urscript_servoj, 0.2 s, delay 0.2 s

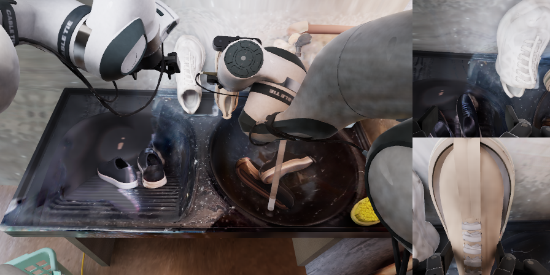R joints 16 3 -4 -130 -61 168 73, 634 -84 155, 67 -4 -74, -8 -100 -2, 59. L joints -35 -13 21 -131 19 141 -29, 569 137 231, 43 3 -90, 4 -100 -1, 89. Camera -2 7 707, 61 -2 -79, -1 -100 2
servoj([0.2830, 0.0461, -0.0616, -2.2749, -1.0561, 2.9312, 1.2676]) # right
rq_move(87) # right
servoj([-0.6096, -0.2319, 0.3626, -2.2839, 0.3367, 2.4604, -0.5033]) # left
rq_move(2) # left

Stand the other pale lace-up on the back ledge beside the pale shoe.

servoj([0.3014, 0.0601, -0.0810, -2.2532, -1.0930, 2.9445, 1.3114]) # right
rq_move(204) # right
rq_move(1) # left
